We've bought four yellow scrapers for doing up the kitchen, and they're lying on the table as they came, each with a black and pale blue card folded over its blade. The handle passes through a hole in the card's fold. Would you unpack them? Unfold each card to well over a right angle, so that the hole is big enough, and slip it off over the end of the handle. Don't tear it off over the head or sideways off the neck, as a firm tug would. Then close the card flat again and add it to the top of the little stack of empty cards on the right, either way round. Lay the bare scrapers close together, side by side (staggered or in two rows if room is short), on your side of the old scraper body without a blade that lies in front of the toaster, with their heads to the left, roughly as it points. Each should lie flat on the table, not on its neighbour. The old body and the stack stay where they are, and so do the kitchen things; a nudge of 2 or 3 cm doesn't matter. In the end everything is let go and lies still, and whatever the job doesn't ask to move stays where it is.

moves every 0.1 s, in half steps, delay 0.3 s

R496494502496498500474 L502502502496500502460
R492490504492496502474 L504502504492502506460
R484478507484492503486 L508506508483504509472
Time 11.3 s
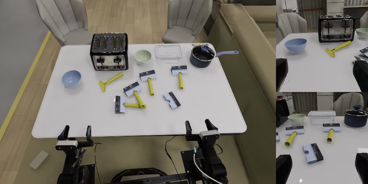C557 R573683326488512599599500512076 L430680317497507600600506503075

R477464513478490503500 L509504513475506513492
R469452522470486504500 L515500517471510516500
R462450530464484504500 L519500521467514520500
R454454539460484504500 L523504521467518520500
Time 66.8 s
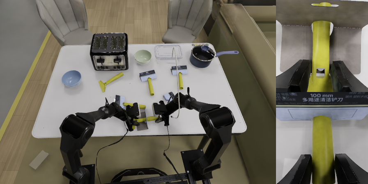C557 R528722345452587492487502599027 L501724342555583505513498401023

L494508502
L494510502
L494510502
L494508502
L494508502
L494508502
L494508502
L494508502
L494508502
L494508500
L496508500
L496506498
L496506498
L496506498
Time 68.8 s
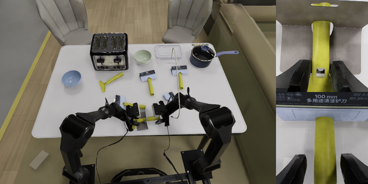C557 R527722344452587490483502599044 L501724342555583506513498401023

R502500506500508498500 L498504498
R502490508500514500500 L498504498
R501478510500520500500 L496504498
R501466512500530500500 L498504498
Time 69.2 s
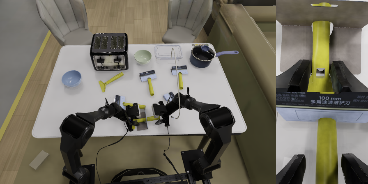C557 R527722344452587490482501598044 L501724342555583506513498401023

R501458510498538500500 L498504500
R502460504498546500500 L498504498
R502462498498552500500 L498504498
R504470494500556500500 L498504500
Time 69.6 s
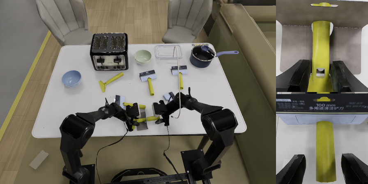C557 R527716344450587495493501600044 L501724342555584506513498401023

R504476494500558500500 L498504498
R506482494502560500500 L498504498
R506482496504560500500 L498504500
R506482498504560500500 L498504498
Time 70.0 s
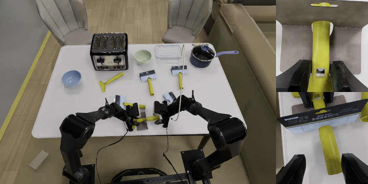C557 R527711340450587504513503599044 L501724342555584506513498401023

R506478502506560500500 L498504498
R504476504508562502500 L498504500
R502474508510562505500 L496504500
R493472512512560509500 L498504498
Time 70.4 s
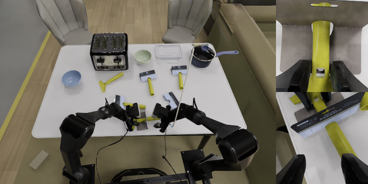C557 R527708333454588514537505593044 L501724342555584506513499401023

R485472515513558511500 L498504500
R473472518513556515500 L496504500
R461474522513552517500 L498504498
R455478519513550517500 L498504500
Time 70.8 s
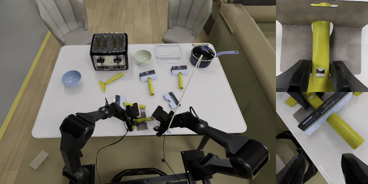C557 R528706328464589526563503577044 L501724342555584506513499401023

R449480517511548515500 L496504500
R447480517511548515500 L498504498
R445482515509544515500 L498504500
R447484513509542517500 L498504500
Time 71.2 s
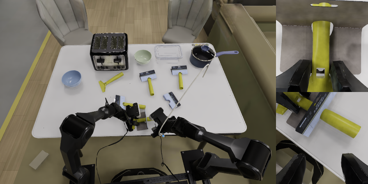C557 R526705327473589536581501559044 L501724342555584506513499401023

R447484509509540515500 L498504500
R451486509509536515500 L498504500
R453486511509530513500 L498504498
R457488512509524513500 L496504500
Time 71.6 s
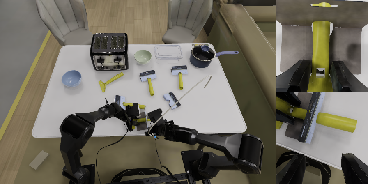C557 R523704326483588544593500536044 L501724342555584506513499401023

R459488514509518511500 L498504500
R463490516509512511500 L498504498
R467490516512508509500 L498504500
R469490518512502509500 L498504500
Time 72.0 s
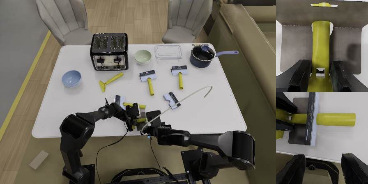C557 R520704325490588547598502519044 L501724342555584506513499401023

R471490518510498509500 L498504498
R475490515507498510500 L498504498
R479492511505498510500 L498504500
R481494511503498510500 L498504498
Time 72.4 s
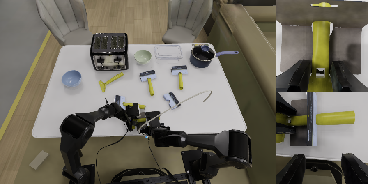C557 R519704324492587548599502513044 L501724342555584506513499401023

R481492511503498510500 L498504498
R481492513506498508500 L498504498
R479492515508496508500 L498504498
R479492517508496508500 L498504498
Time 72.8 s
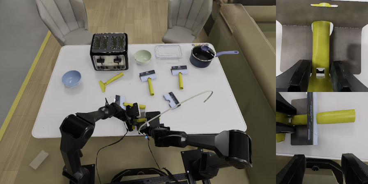C557 R519704324492588547599503512044 L501724342555584506513499401023

R479492517508496508500 L498504498
R479492517508496508500 L498504498
R477492517508496508500 L498504498
R477492517510496509500 L498504498
R479492517510496509500 L498504498
R479492517508496508500 L498504498
R477492517508494508500 L498504498
R477492517510494509500 L498504498
R479492517510496509500
R464494526509494513500
R450494535509494517500
R439498549511492521500
R431500558513492525500
R440510565511492523500
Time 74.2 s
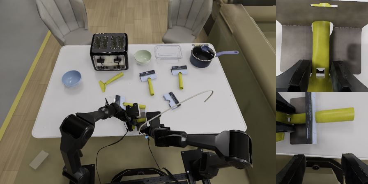C557 R519704324492588546599503511044 L500724342555584506513499401023

R450516563511492519500
R459512550509492515500
R461508544509492515500
R464506542507494514500
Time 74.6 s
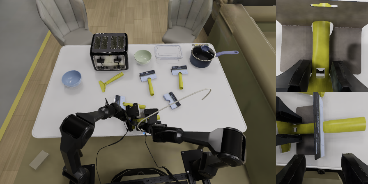C557 R515708331488587547599508511044 L500724342555584506513499401023

R464502536507494512500
R464500532507492512500
R464496530507492512500
R464492526507492514500
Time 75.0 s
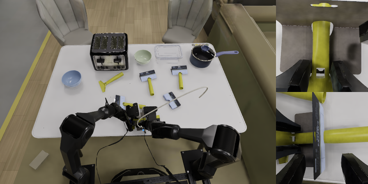C557 R515711335488587548599508511044 L500724342555584506513499401023

R465490522507492514500
R469490516507492510500
R475494511506494508500
R480496507504494506500
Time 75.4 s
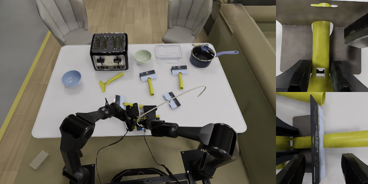C557 R514712337487587548599509511044 L500724342555584506513499401023

R484496505504494504500
R484498503504494504500
R482498505504494506460
R480496507504494508460
R478496507504494508470
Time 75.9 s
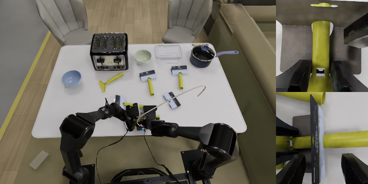C557 R515712336488587547599507511044 L500724342555584506513499401023

R482496507504496506490
R480496507504496508500
R478496507503496510500
R478496507503496510500
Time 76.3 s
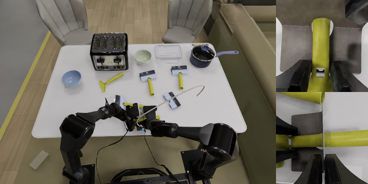C557 R515712336489587547599506512001 L500724342554584506513499401023

R478496507503496510500
R478496507503496510500
R478496507503496510500
R482496507504496508500
R482496507504496506500
R484496507504496506500
R484496505502496506500
R484494505502496506500
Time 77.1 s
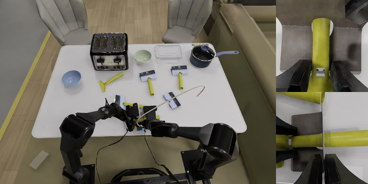C557 R515713336488587548599507512001 L500724342554584506513499401023

R484494505502496506500
R484494505502496506500
R484494505502496506500
R484496505502496506500
R484494505502496506500
R486494505502496504500
R486496503
R486496503502496504500
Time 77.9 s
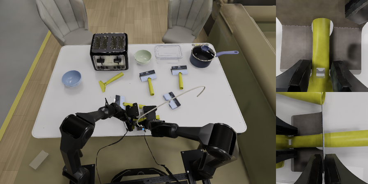C557 R515713336488587548599507512001 L500724342554584506513499401023

R482474507504496506500 L502486500498500500490
R477452509505496510500 L502472498
R481434509506496508500 L502454500
R487418511506498508500 L504438502
R503410516508498506500 L502434504
R521412519508500506500 L496436504
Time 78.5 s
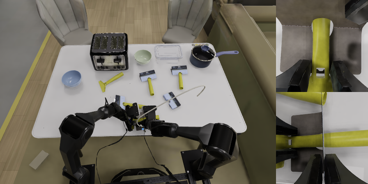C557 R513710336486587547599509513001 L499722342553585506514498401023

R541428518506502502500 L488448499500500498490
R557440517 L480458497
R567452518 L474468493
R569462516 L471474490498504500490
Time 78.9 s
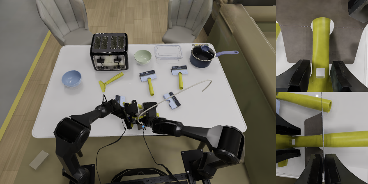C557 R514702337482586547598513514001 L498716342553585506514498401023

R563472516 L473478488
R557482513504496500500 L479474491500504496490
R553504511502496504500 L478462507504500492490
R550524507502496508500 L476448527506494492490
